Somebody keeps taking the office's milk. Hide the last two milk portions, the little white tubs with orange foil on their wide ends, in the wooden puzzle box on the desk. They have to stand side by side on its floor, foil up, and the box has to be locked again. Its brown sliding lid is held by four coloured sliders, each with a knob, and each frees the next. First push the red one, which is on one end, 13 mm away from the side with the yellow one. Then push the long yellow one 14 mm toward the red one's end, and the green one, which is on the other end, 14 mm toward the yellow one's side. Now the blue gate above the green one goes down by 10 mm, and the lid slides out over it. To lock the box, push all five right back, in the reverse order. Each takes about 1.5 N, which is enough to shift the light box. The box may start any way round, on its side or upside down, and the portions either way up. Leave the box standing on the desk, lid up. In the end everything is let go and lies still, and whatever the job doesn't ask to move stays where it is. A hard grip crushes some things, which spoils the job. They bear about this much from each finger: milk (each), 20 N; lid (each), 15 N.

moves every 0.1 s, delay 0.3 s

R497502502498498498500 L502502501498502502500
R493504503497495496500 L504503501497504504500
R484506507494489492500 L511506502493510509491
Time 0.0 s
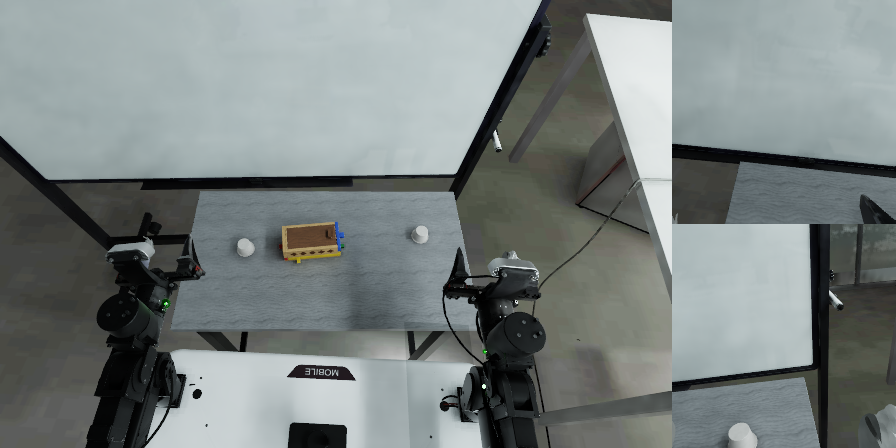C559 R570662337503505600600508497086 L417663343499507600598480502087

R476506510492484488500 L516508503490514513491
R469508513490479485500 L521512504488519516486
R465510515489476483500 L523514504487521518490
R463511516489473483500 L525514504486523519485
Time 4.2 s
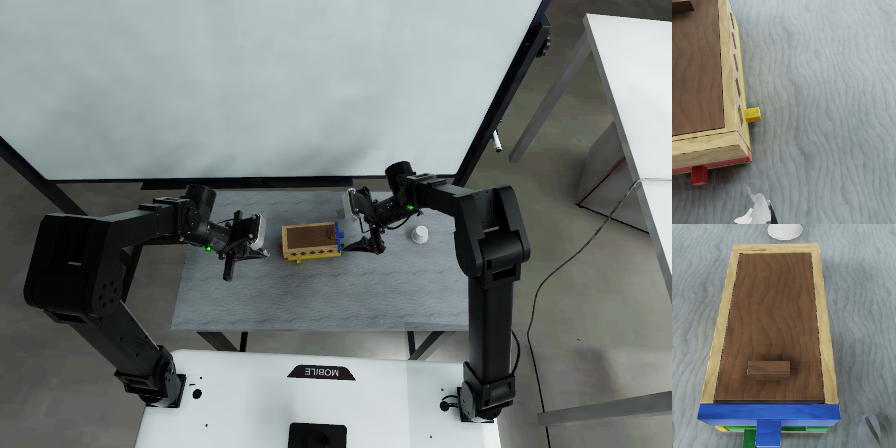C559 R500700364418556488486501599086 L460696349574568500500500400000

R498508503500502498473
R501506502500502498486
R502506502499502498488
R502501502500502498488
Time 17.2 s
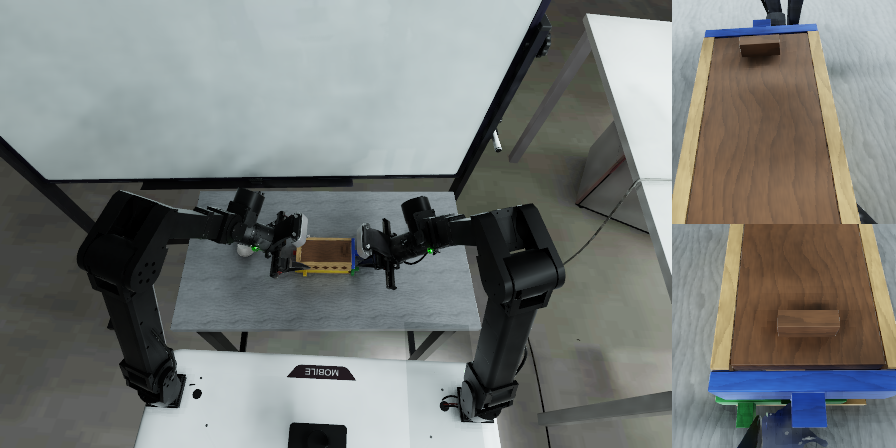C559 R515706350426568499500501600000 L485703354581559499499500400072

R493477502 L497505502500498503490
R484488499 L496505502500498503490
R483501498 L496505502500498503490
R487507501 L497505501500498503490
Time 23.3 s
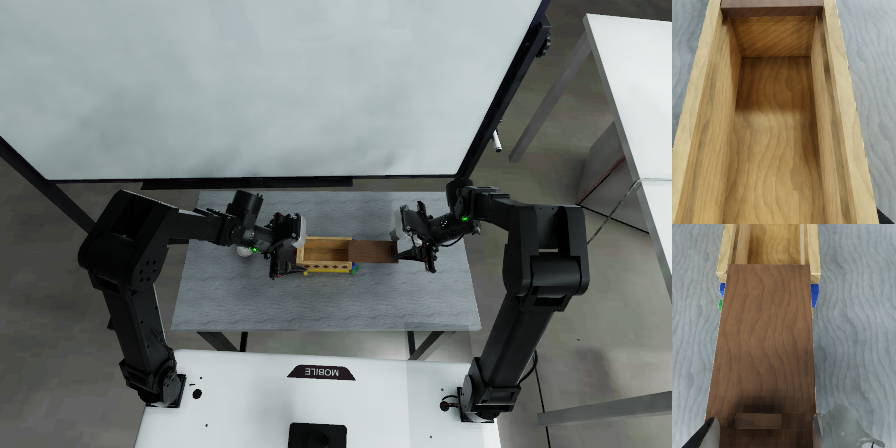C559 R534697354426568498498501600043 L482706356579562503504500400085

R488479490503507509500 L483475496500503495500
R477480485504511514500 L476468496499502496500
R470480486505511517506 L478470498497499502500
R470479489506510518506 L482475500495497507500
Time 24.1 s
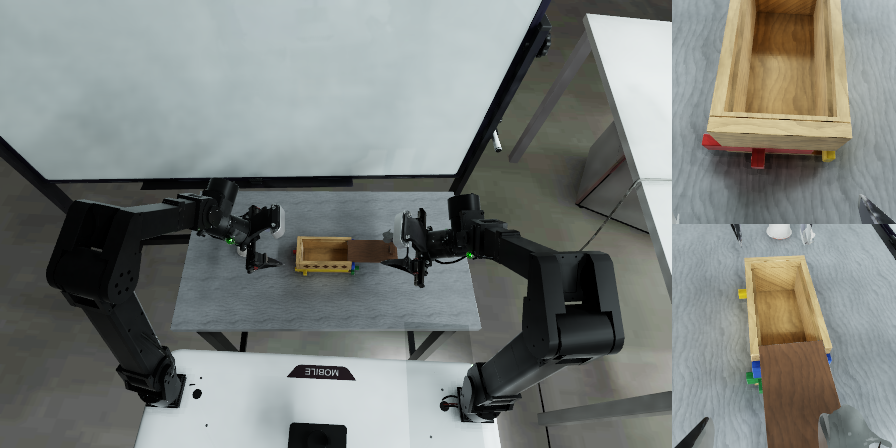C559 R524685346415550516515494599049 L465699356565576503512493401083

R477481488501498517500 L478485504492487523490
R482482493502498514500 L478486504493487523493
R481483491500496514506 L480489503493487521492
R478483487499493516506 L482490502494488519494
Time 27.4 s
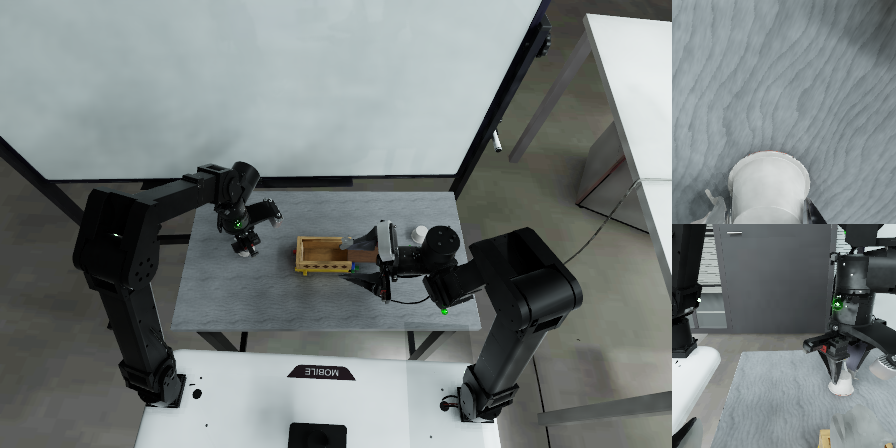C559 R501670333400502499499501600059 L444706361499600499549500413033

L500501500500500500495
L500494499500500500495
L500487500500500500506
L501472499501499499500
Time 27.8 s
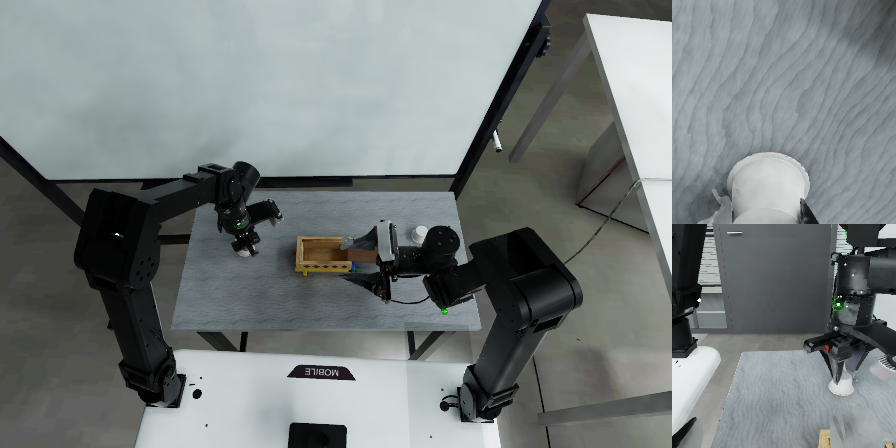C559 R501670333400502499499501600059 L444706361498600499549500413030

L503458499502499497500
L508460495505498491500
L512470490507497487500
L514481490508496485500
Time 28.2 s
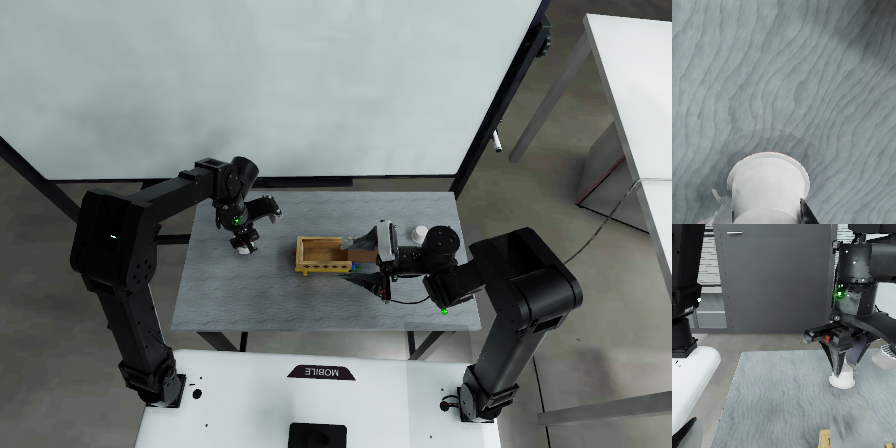C559 R501670333400502499499501600059 L444697362500600500550500413030

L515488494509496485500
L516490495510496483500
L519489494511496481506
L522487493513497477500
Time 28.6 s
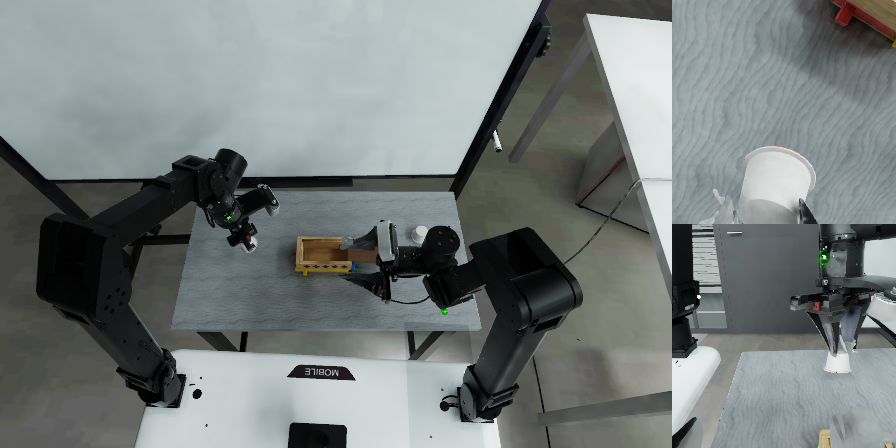C559 R501670333400502499499501600059 L449689357517598509553498415027

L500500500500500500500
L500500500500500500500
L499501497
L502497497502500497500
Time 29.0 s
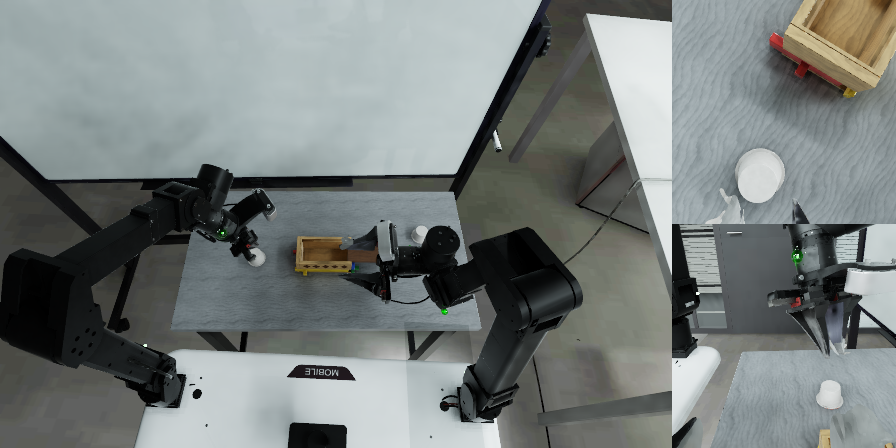C559 R501670333400502499499501600059 L454687354535592518555496417023

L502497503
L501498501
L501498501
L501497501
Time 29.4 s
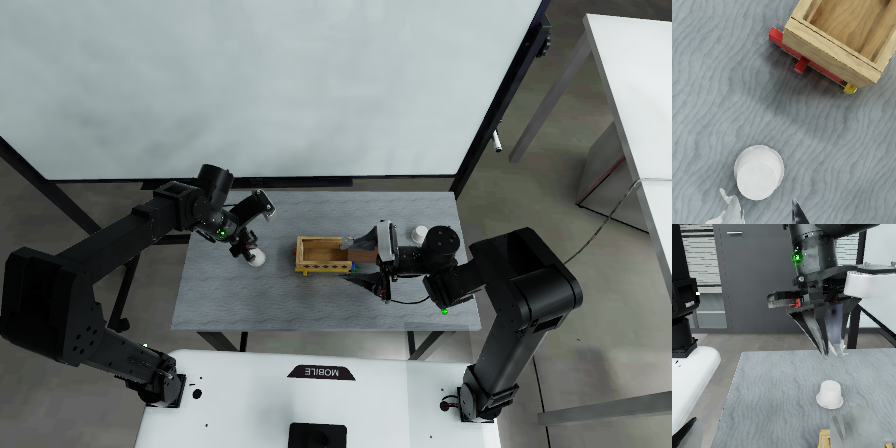C559 R501670333400502499499501600059 L454688353534592518555496417023

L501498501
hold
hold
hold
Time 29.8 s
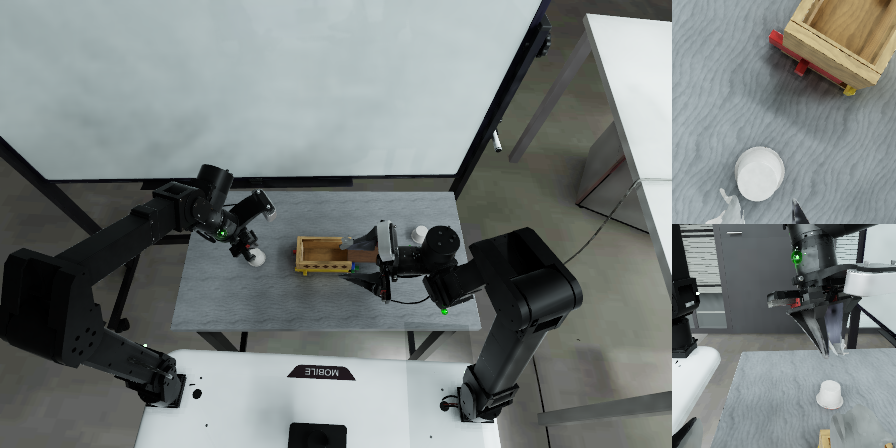C559 R501670333400502499499501600059 L454687354535592518555496417023

hold
L499501501499500503514
L499503501497501505500
L496506502494502513512
L493510501491503519506
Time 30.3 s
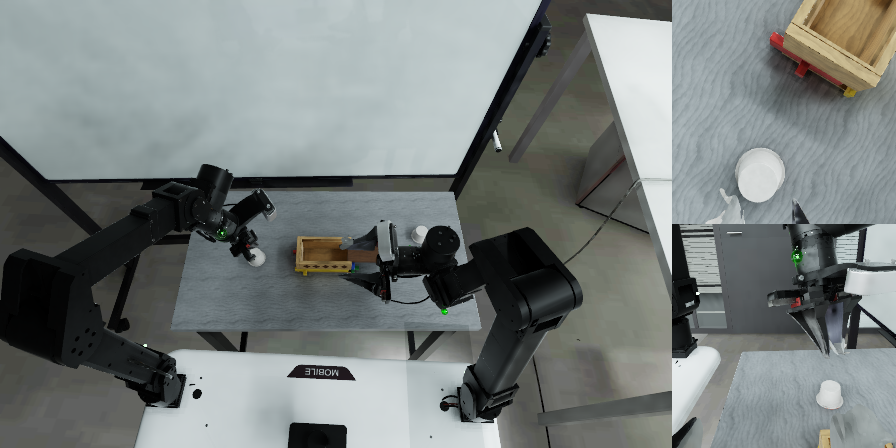C559 R501670333400502499499501600059 L454687354535592519555496417029

L491511500489504522517
L490511499489503523515
L491508498491503518513
L492506498494502513506
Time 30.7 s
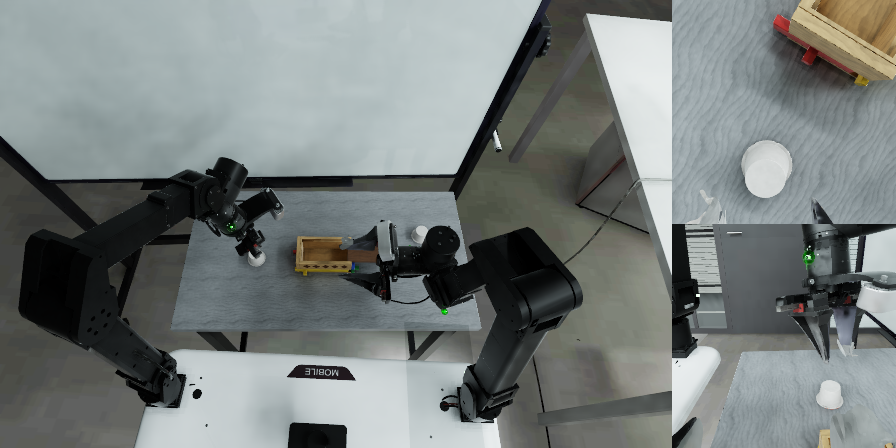C559 R501670333400502499499501600059 L454690355518598509553499415047

L494503498497501507500
L495501499498500504500
L497500499
L497501499
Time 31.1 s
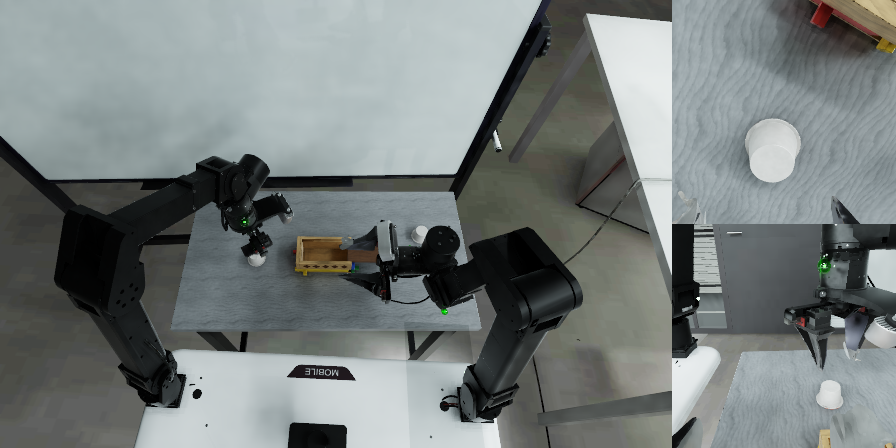C559 R501670333400502499499501600059 L452692355502600502550501413060

L496501498
L496501499
L497500499
hold
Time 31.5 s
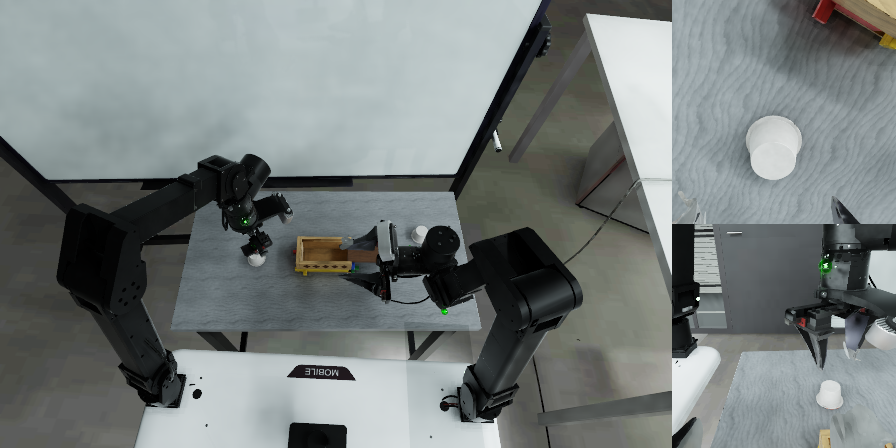C559 R501670333400502499499501600059 L452692355501600501550500413060

hold
hold
hold
L501507501
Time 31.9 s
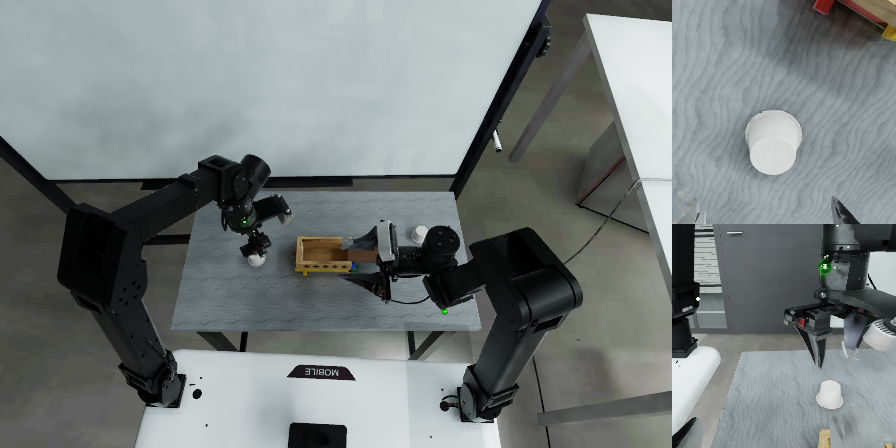C559 R501670333400502499499501600059 L451692355500600500550500413060

L501514502
L501526502501500500495
L502533503501500500495
L502528503501500500491
L502521503501500499491
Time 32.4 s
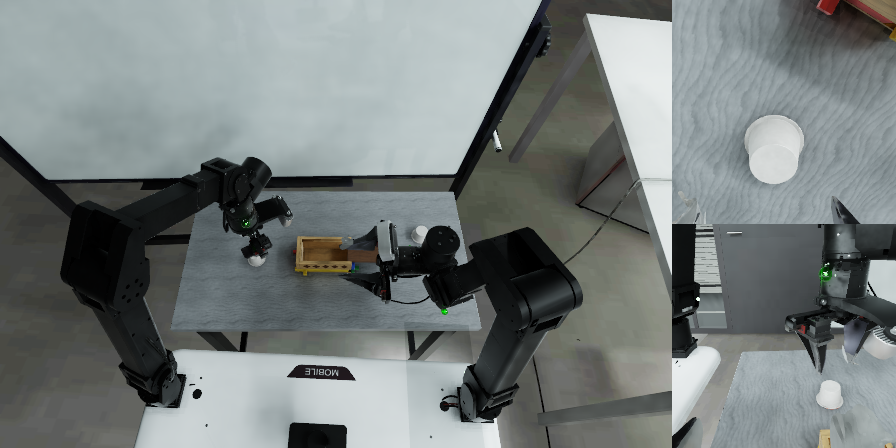C559 R501670333400502499499501600059 L451697355499600500550500413058

L501511503501500499491
L501505501501500499491
L501501500501500500491
L501500500500500500491
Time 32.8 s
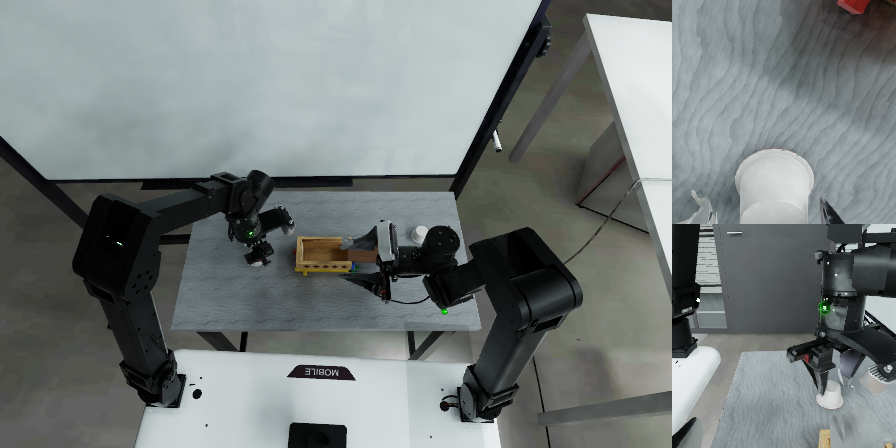C559 R501670333400502499499501600059 L451705356499600500550501413046

L500500500500500500491
L501500500500500500491
L500500500500500500491
L500500500500500500493
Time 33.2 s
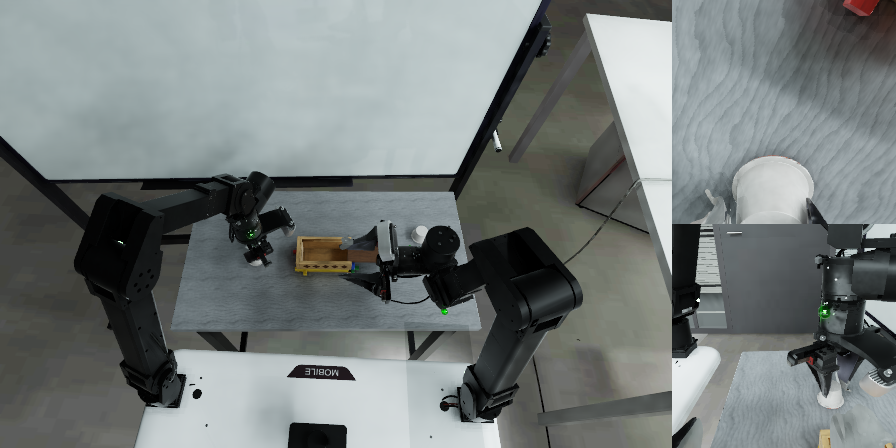C559 R501670333400502499499501600059 L451706356499600501550501413034

L500493500500500500495
L500486500500500500495
L501471499501500498506
L502460498502499496500
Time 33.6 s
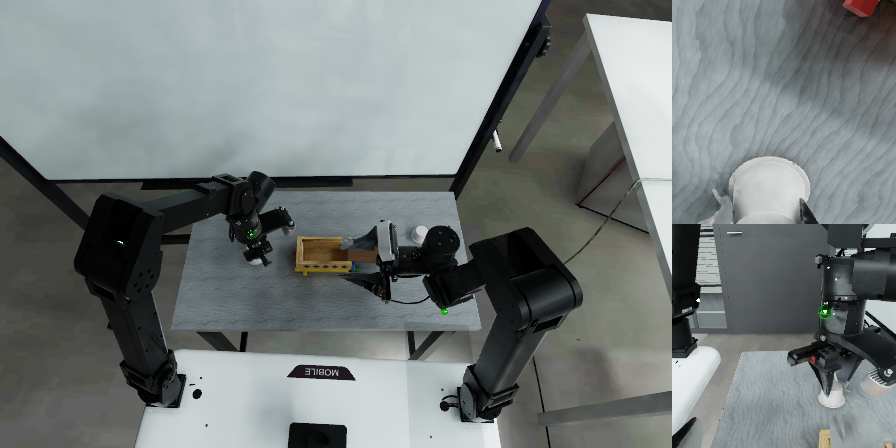C559 R501670333400502499499501600059 L451705356499600500550501413030

L507462495504498490500
L511471491506497486500
L513482491506497484500
L514489495507497483500
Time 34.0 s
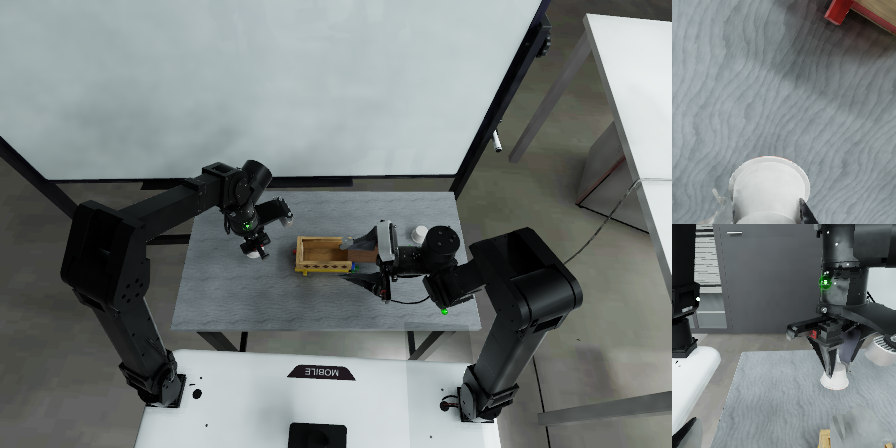C559 R501670333400502499499501600059 L453693356505600505550502414030

L516491496508497481500
L518490496510497479500
L522487495511498476500
L524486495512499473500
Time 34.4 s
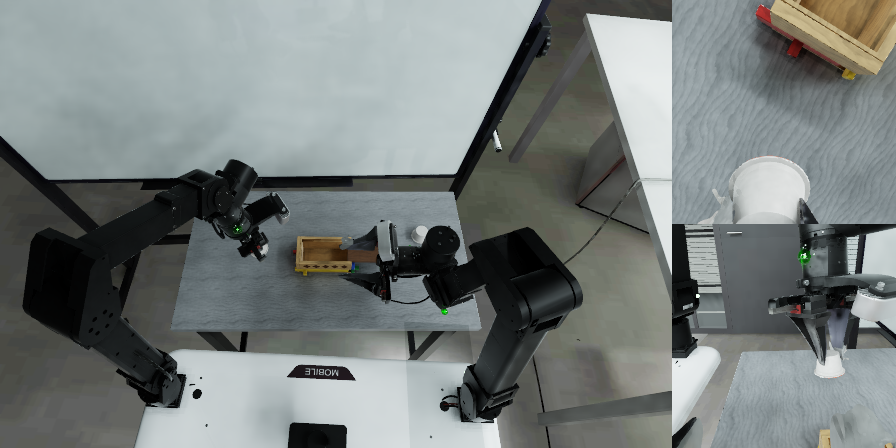C559 R501670333400502499499501600059 L456688352521597511554498416030

L521486497511500476500
L517488499509501481500
L515489500507501484500
L514490499507502485500
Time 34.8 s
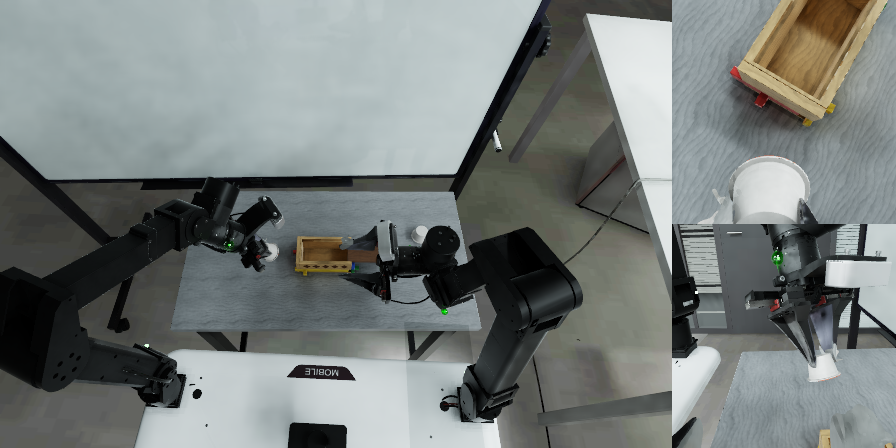C559 R501670333400502499499501600059 L462685348547585523555492417030

L517487496509504481500
L521484493511506476500
L522482493511507476500
L521481495511508478500
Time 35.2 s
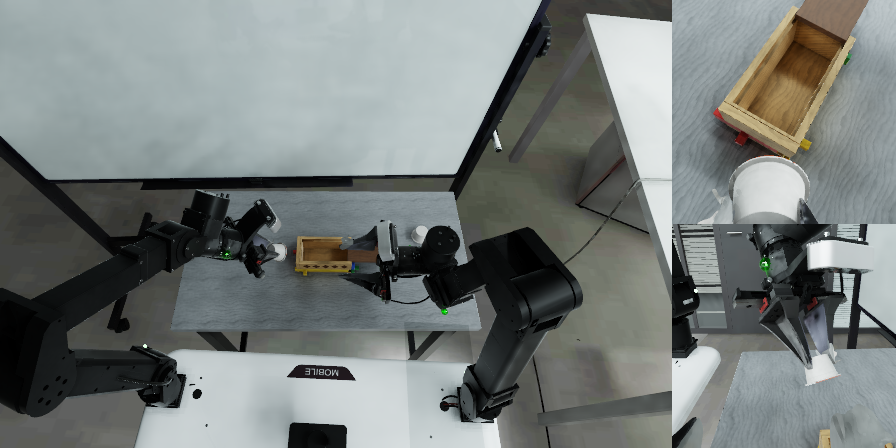C559 R501670333400502499499501600059 L467683346563572528552488416030

L516483497510507483500
L513485497508506486500
L514486495509508486500
L516486493510510484500
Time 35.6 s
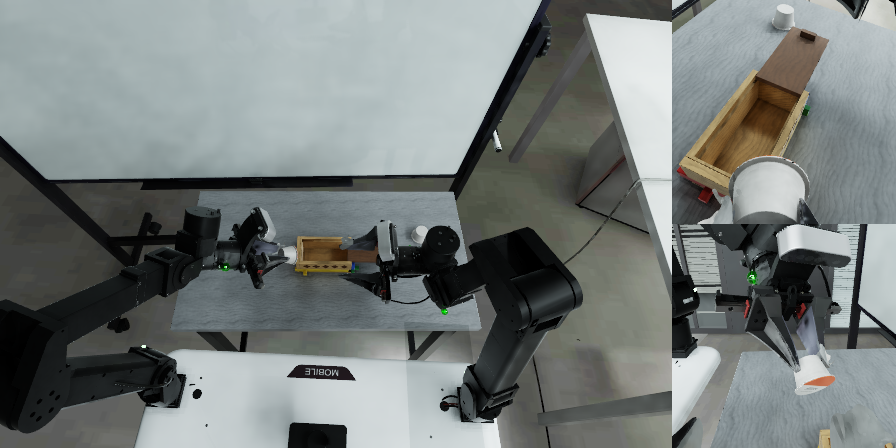C559 R501670333400502499499501600059 L474679343583548529541484410030

L521482489513515480500
L525478486516518478500
L525476485517519479500
L522476486517518481500
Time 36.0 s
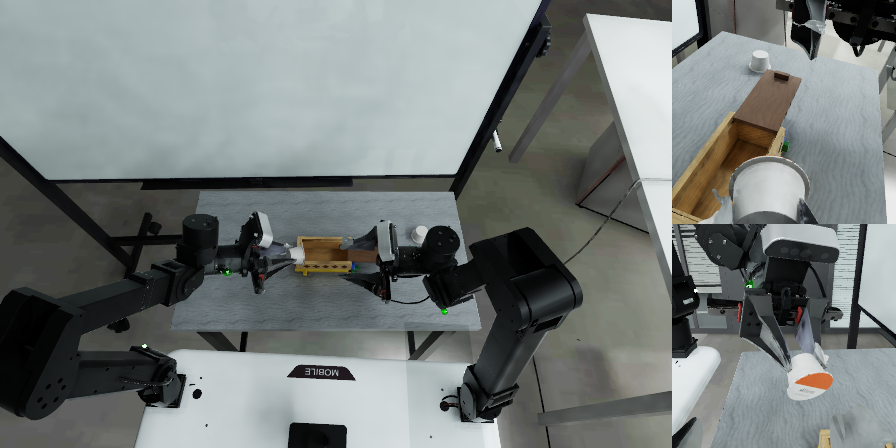C559 R501670333400502499499501600059 L479676340593529524529486405030

L514481489513513486500
L509485492510509490500
L504490496506505495500
L502494497504502498500
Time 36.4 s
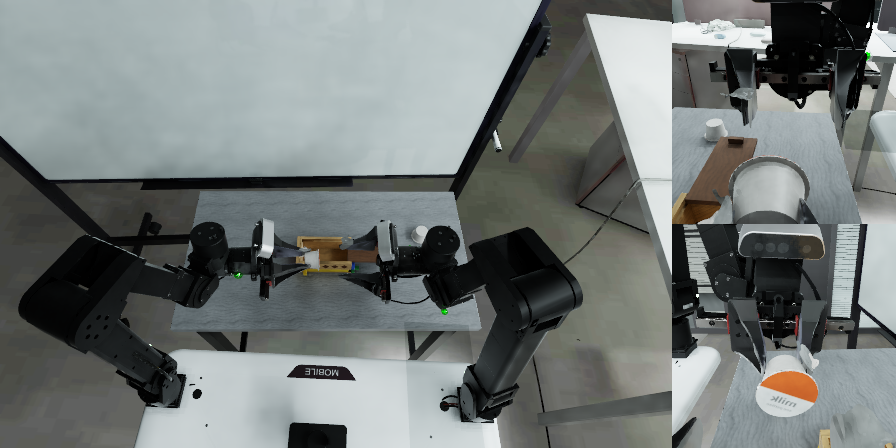C559 R501670333400502499499501600059 L487671335600505506506496400030

L500497498
L500497499
L500497499
L500497499
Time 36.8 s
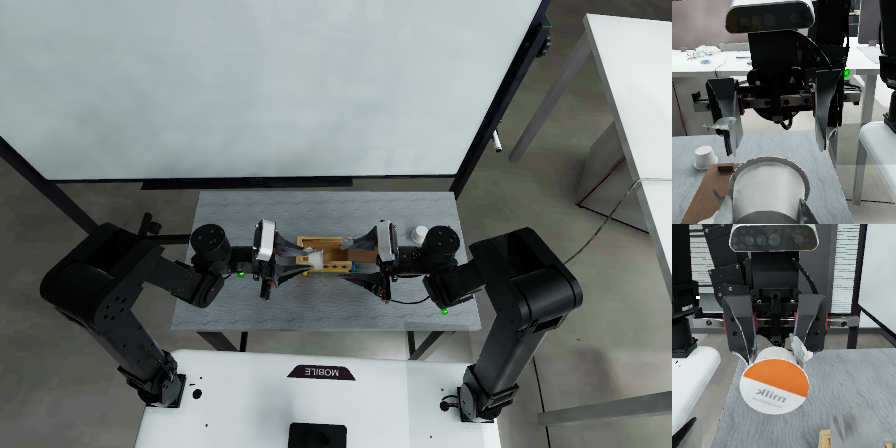C559 R501670333400502499499501600059 L488669335600501503503500400030

hold
hold
hold
hold
hold
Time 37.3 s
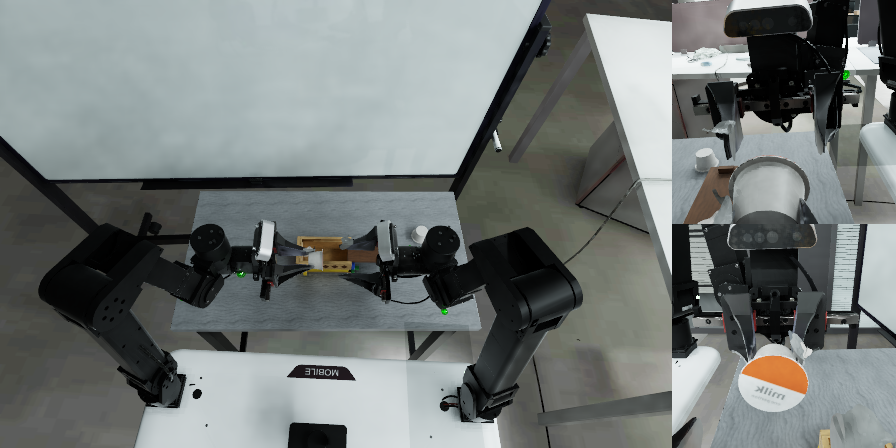C559 R501670333400502499499501600059 L488668335600500503503501400030

hold
R495501501
R489502502
R481503502
R476503502
R479502502
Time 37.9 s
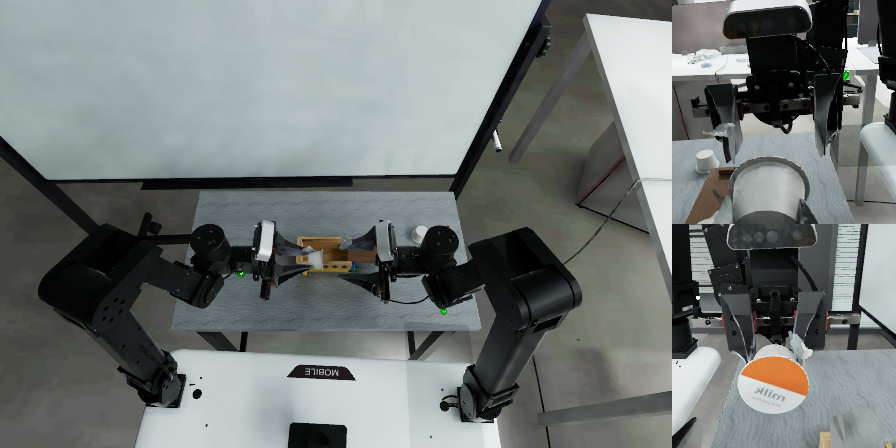C559 R499670334400501499499501600059 L488668334600500502502502400030

R484502502
R491503502500501500495
R496503501500500500495
R500501501500500500491
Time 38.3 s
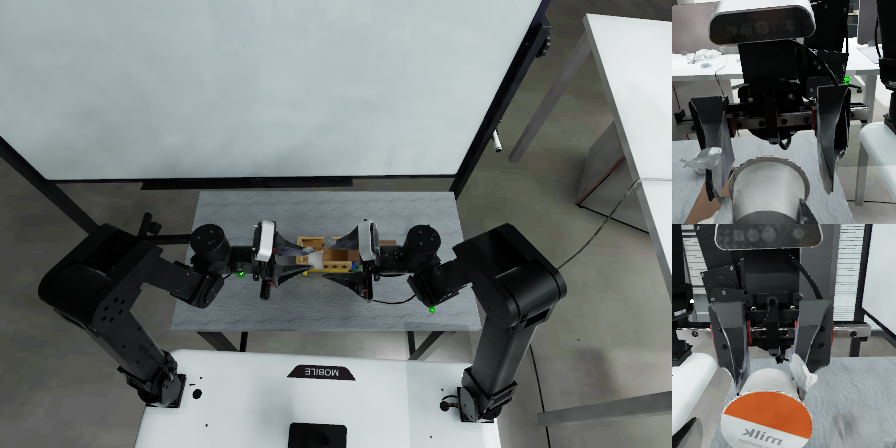C559 R492670334400501498498501600059 L488668334600500502502502400030

R500500501500500500491
R500500501500500500491
R500500501500500500491
R500500501500500500491
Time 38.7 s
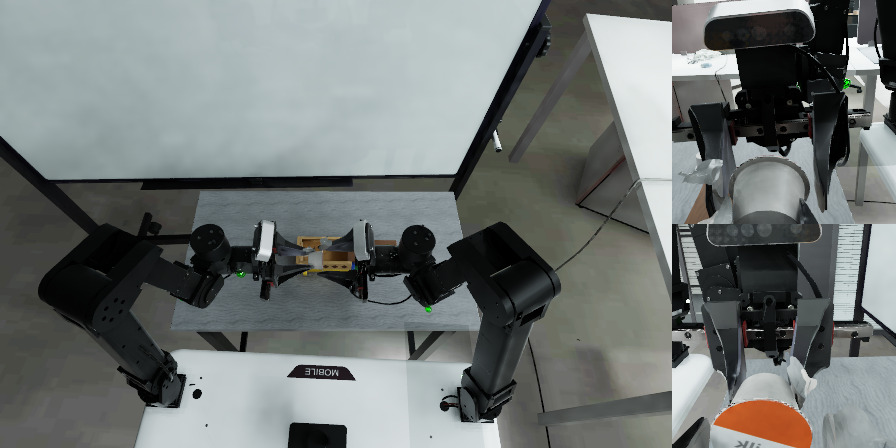C559 R490671334400501499499501600048 L488668334600500502502502400030

R500500501500501500492
R500500501500501500495 L500501500500500500524
R500500501500500500495 L500501500500500500524
R500500500500500500506 L500501500499500500515
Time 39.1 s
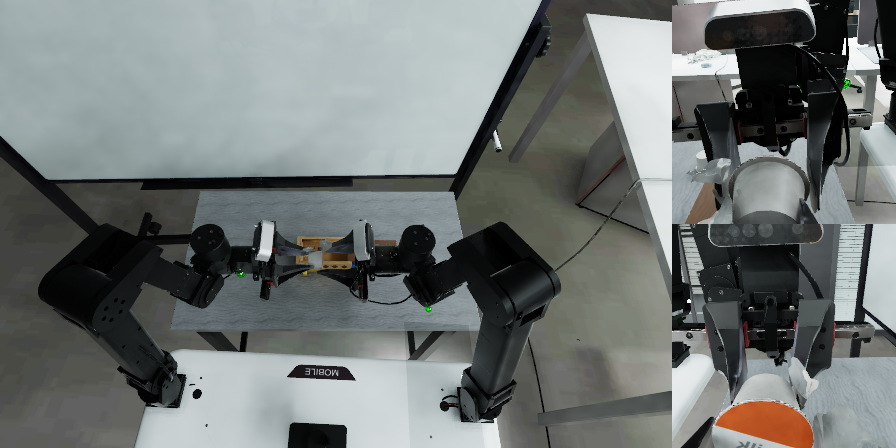C559 R490671334400501498498501600043 L488668334600500502502502400030

hold
L493501500
L486501500
R505501500499500499500 L472501502499497501500
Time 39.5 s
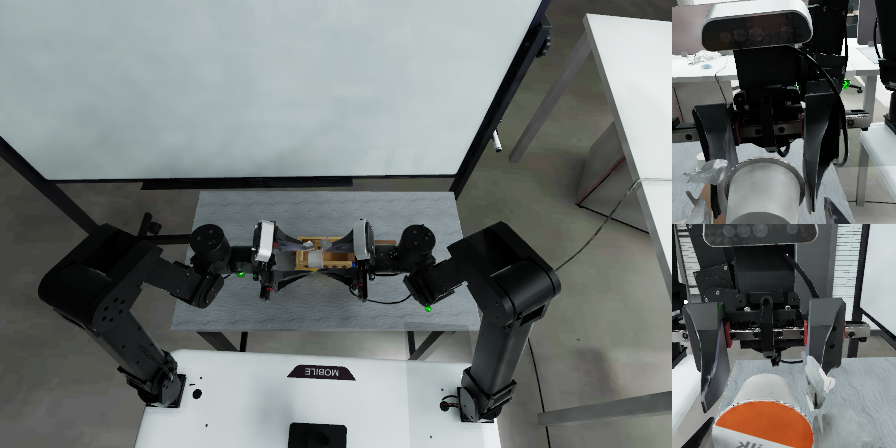C559 R490670335400501499499501600043 L488668334600500502502502400053

R509502501497501498500 L463501503498494503500
R507504504491504495500 L469504504497492504500
R503506506487507492500 L479507504496491505500
R499510510480511488500 L481508507494487508500
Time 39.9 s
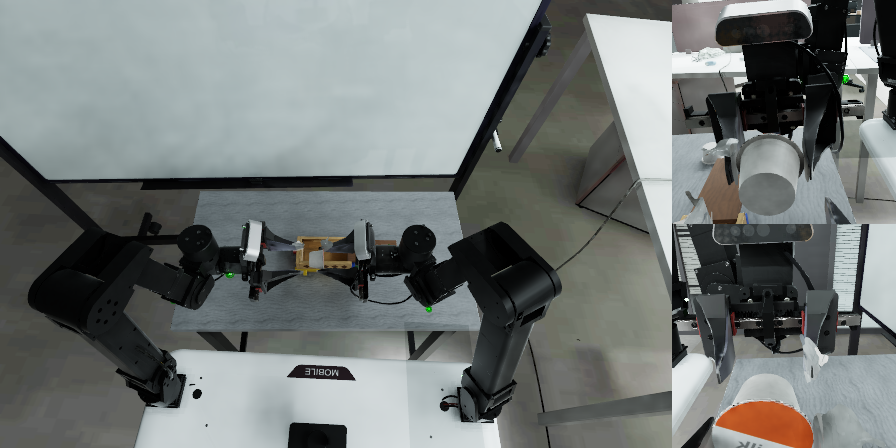C559 R492671335400503500501503600043 L479668335600501507507501400053

R497514511476513485500 L478509512494483510500
R496514510478512484500 L479512511493485511500
R497513509480511485500 L481512509493487510500
R498510506485508488500 L483509508493489510500
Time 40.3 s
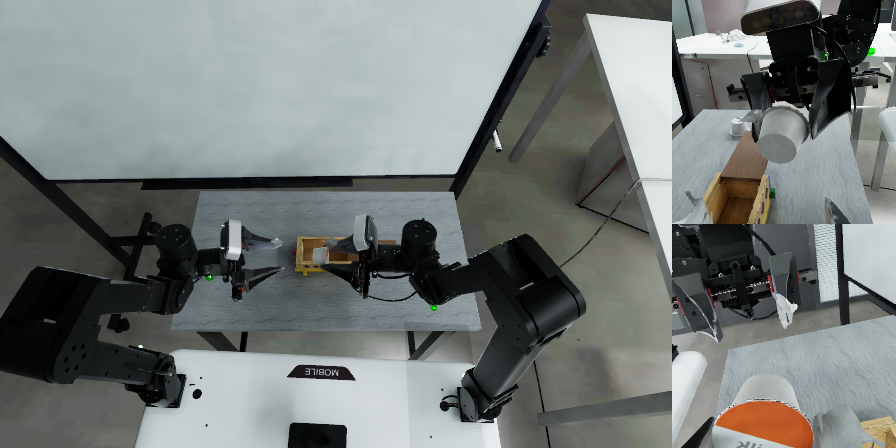C559 R492673338402516511514523596043 L471669338597510522522499402053

R499508504489506491500 L484508508494490510500
R499506505489506490500 L480509509493489512500
R498506506488507488500 L477510509492488515500
R497508507486508484500 L480509508493491513505
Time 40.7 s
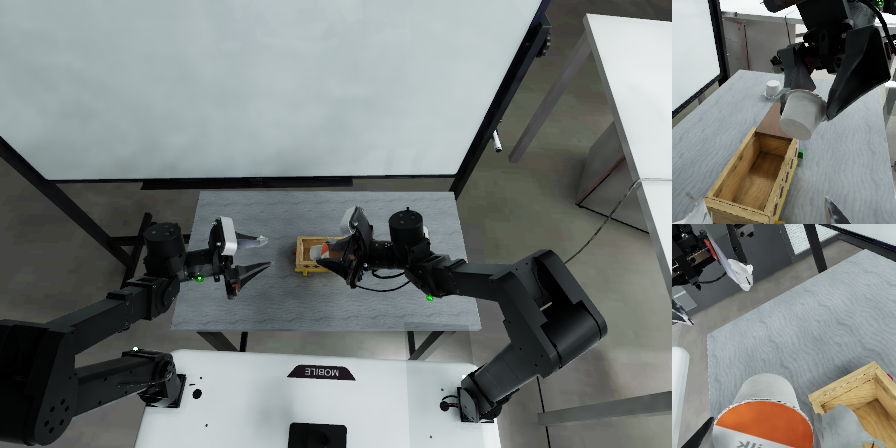C559 R491678341408535517530539587043 L464672341591524534536496407053

R498510506485508482500 L485509505494494511505
R499509504488507485500 L482508505493494513500
R501510502491505488500 L477508508491492516500
R500509503491505487500 L472509509489492520500
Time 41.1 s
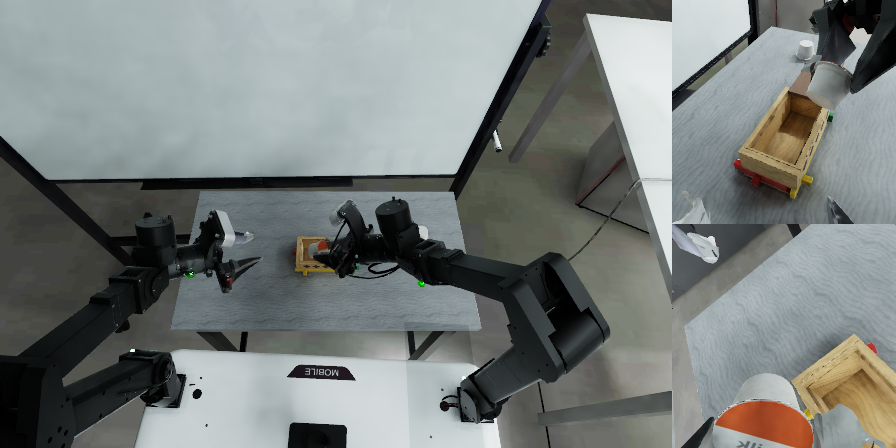C559 R490680344417553518546544577043 L458674344581540542547496412058

R499507505491505486500 L470512508487493522500
R499508505490506482500 L477510504489496517500
R499511505488507478500 L484508501492497511500
R500510503490505481500 L492504499496499506500
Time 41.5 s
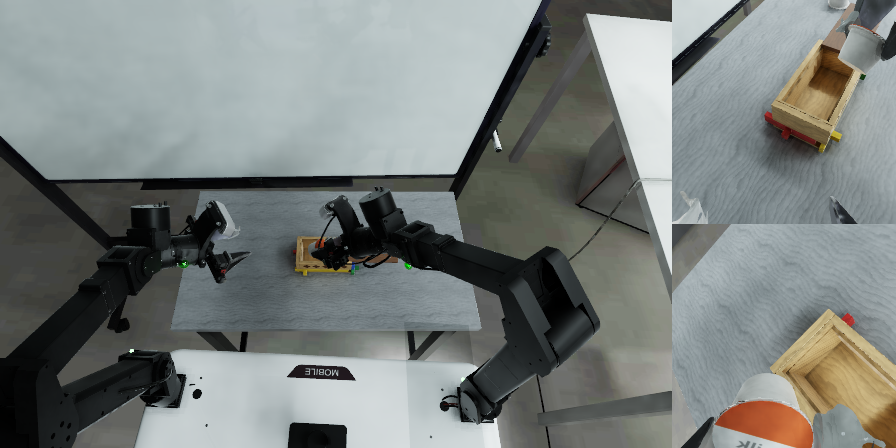C559 R490683347429568517558544568043 L448676349565562543555500417058

R503509500492504486500 L496502499498499503500
R503507501494503486500
R500505503494503484500
R499508504493503478500
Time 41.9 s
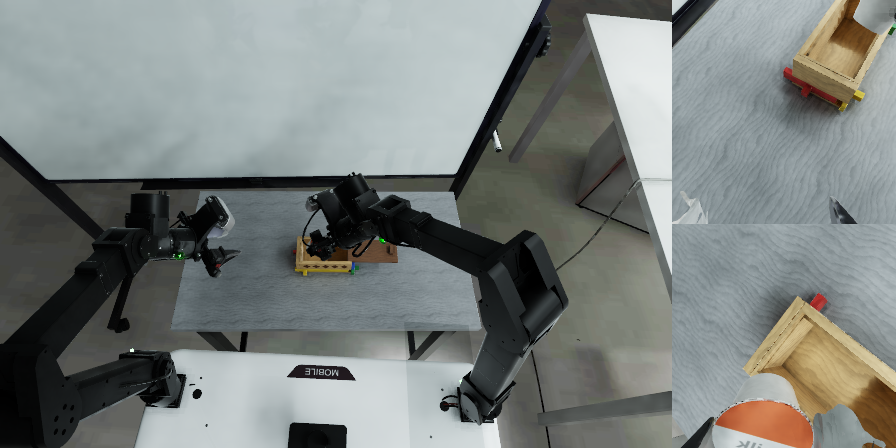C559 R489686349446583513571537560043 L445679349558571541557501418058

R501511505491504472500
R504512504491503470500
R506511502492503471500
R507507499494502479500
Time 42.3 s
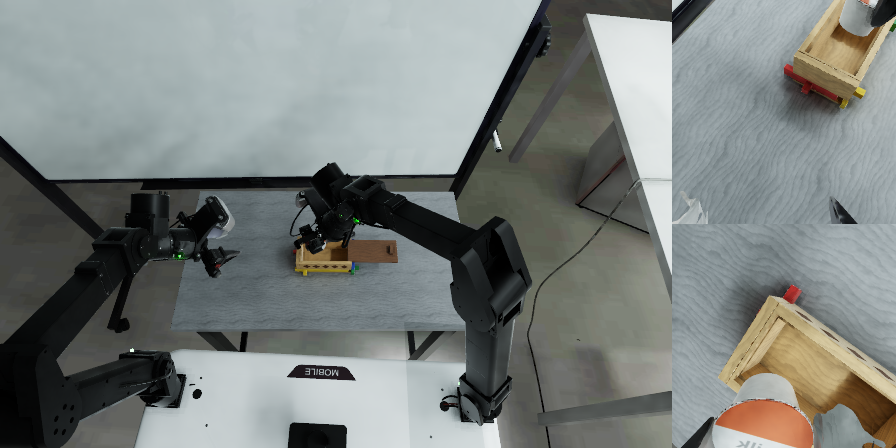C559 R488689353471595507581521554043 L444679349557572540557500418058

R507504497496501485500
R506500497497501492500
R505498497499500496500
R503498497
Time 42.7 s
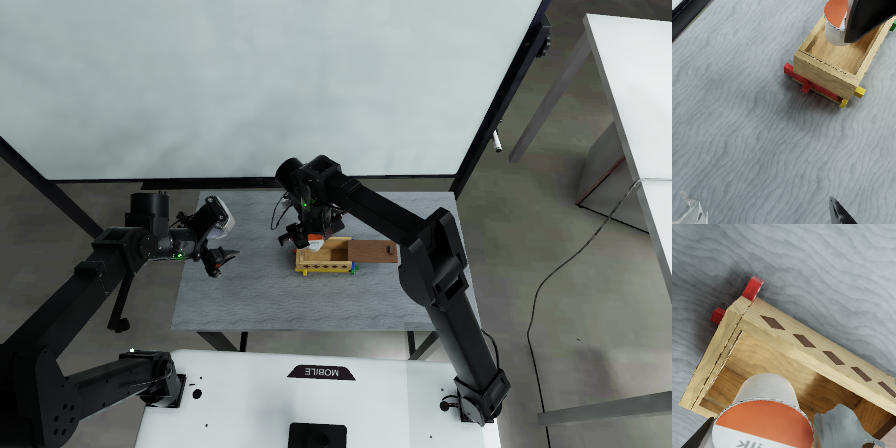C559 R488692355496600500585503552043 L444679349557572540557500418058

R502498498
R501497497
R501498497
R501498498
